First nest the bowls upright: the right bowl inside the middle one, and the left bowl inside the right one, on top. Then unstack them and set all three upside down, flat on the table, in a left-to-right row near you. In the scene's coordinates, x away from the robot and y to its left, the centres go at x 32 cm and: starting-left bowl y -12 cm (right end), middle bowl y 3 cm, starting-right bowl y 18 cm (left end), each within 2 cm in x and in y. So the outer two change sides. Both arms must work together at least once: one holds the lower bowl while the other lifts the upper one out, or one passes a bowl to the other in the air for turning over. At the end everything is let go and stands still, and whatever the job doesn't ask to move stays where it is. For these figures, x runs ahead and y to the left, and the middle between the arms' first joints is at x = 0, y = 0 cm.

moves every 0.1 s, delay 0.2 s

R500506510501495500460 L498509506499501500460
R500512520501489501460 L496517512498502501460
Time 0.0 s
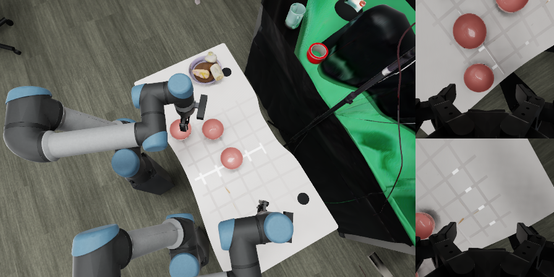C574 R546739235501600502484502401085 L478740339499600499482499402085

R500523539503478502460 L491535524495504501460
R500534555504469503490 L486551535493505502490
R499544571505460503460 L482566545491506502460
R499551582506454504472 L479576552489507503471
R498555589506451504482 L477584555489508503482
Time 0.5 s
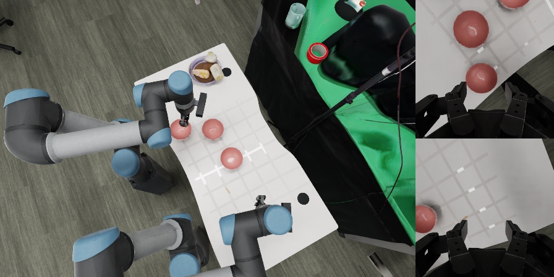C574 R546744245499600504504504400045 L477749345499600495479495402045

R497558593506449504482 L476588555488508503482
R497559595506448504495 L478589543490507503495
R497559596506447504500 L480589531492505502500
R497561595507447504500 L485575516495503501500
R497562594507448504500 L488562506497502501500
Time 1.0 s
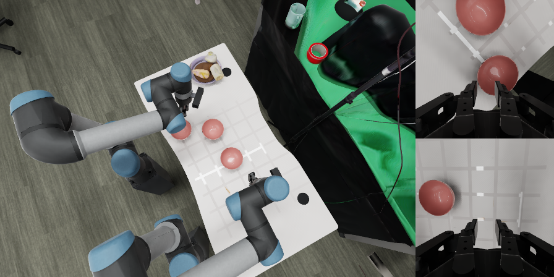C574 R547760272492599508553511416027 L471773361495599485472484405027

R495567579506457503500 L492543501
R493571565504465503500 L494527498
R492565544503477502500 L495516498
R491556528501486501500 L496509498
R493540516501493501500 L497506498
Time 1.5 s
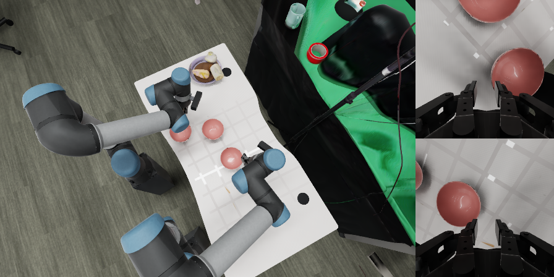C574 R546779297485598509584518449027 L469787363495598483470482406027

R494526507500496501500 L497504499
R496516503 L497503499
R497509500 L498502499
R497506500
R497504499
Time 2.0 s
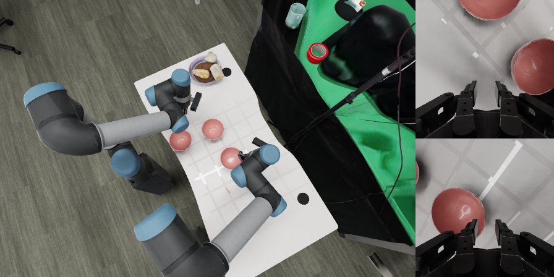C574 R545788301484598509587518454027 L469789362494598483470482406027

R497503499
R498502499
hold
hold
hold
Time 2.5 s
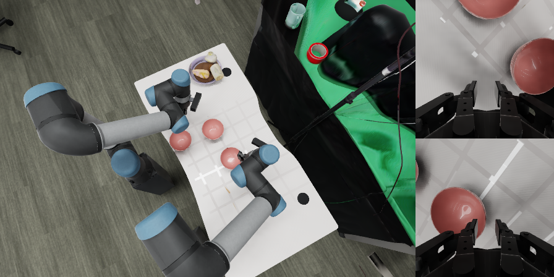C574 R544789301483598508587519455027 L468789362494598482470481406027

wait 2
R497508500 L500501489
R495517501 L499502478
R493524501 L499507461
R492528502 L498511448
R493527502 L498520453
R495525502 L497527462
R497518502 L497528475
